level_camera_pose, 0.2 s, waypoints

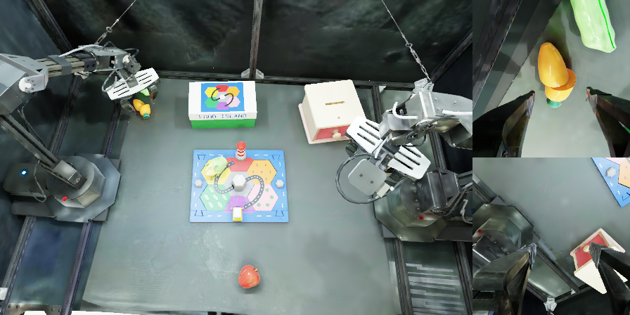R 284 609 260, 0 100 0, -77 0 64, 59. L -287 848 562, 1 100 1, 85 -1 53, 57. Camera 890, 1 91 41, 100 -1 0
R571652315500600500423500564059 L428712390501600501585499553057

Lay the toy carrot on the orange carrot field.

R571652315500600500423499564060 L428715390500600501585499553058
